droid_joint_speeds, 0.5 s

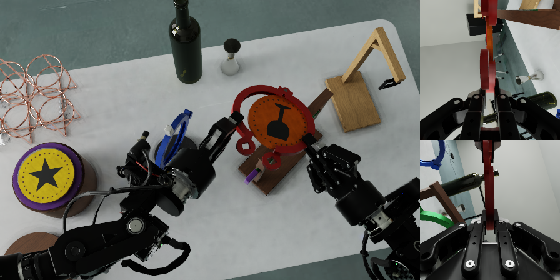R joints 5 -48 45 116 -20 -11 22, 396 -175 281, 88 47 -3, 17 -26 95, 13. L joints -64 22 -17 -103 18 30 14, 449 -47 302, 68 -67 -30, -17 25 -95, 14. Camera 202 34 1011, 29 -4 -96, -14 -99 0

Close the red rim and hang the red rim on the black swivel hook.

[0.02, 0.12, -0.03, 0.02, -0.10, -0.28, -0.02, 1.00, 0.10, -0.26, 0.02, 0.07, 0.26, 0.29, 0.00, 1.00]
